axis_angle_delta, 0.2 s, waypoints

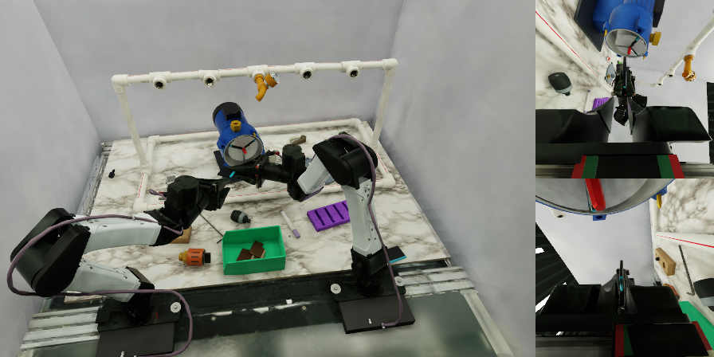R 354 25 173, 40 92 -2, -23 8 -97, 6. L 279 63 188, 89 -39 -26, 25 -7 97, 26. Camera -425 22 886, 71 -9 -70, -12 -99 0

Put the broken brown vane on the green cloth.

right position: 0.0 0.0 0.0; gripper: 0.0
left position: 0.0 0.0 0.0; rotation: 0.88 -0.39 -0.26 0.1; gripper: 2.7
